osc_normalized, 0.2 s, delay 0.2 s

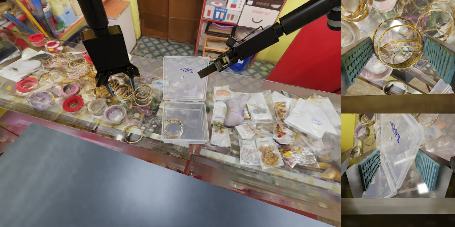R 531 39 125, -23 71 -66, 90 -11 -43, 47. L 409 290 71, 0 0 -100, 64 -77 0, 65. Base. Head 19 57. Camera 108 19 497, 52 17 -84, 32 -95 1

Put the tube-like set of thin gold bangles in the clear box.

[0.000, 0.000, 0.000, 0.000, 0.000, 0.000, -0.18, -0.046, -0.216, 0.169, -0.004, 0.001, -0.100, -0.46, 0.000, 0.000, 0.001, 0.000, 0.000]
